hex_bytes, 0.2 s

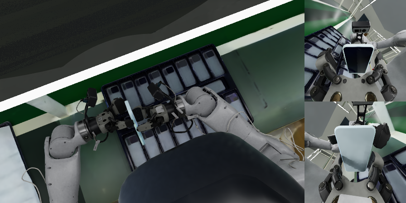R -58 799 128, -94 -5 -33, -27 70 66, 82. L -75 770 162, 91 -3 42, 27 -71 -65, 117. Camera 1015, 0 97 24, 100 0 0

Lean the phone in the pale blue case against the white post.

8008008008008008007D0809850810800800800363
